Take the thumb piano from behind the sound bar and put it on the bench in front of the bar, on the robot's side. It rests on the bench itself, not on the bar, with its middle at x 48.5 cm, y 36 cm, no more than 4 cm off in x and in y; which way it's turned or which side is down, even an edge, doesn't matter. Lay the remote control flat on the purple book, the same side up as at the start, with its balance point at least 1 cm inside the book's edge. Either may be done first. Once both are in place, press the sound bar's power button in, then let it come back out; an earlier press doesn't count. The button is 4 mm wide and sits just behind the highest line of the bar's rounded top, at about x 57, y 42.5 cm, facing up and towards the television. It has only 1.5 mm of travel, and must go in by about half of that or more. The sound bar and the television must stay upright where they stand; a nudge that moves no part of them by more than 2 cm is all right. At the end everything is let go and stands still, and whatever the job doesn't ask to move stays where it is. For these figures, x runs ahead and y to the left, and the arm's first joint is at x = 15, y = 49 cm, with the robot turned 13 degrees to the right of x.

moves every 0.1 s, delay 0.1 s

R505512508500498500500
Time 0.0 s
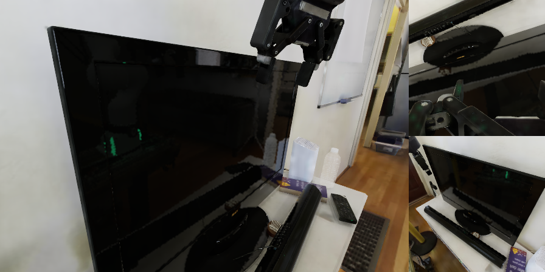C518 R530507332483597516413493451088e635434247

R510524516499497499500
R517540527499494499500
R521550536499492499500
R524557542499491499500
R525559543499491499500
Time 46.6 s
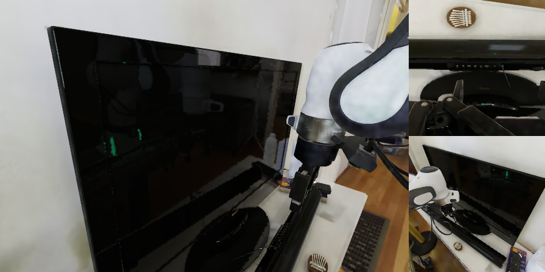C518 R558576351495600504438500422088e611428286

hold
hold
hold
hold
hold
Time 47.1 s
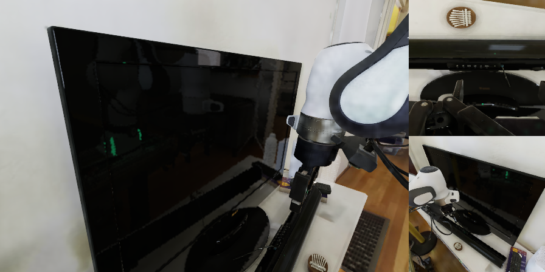C518 R558576351495600504438500422088e611428286

hold
hold
hold
hold
hold
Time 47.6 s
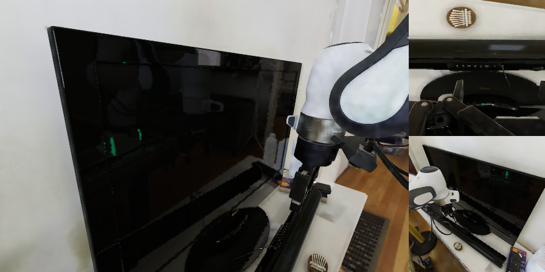C518 R558576351495600504438500422088e611428286

done
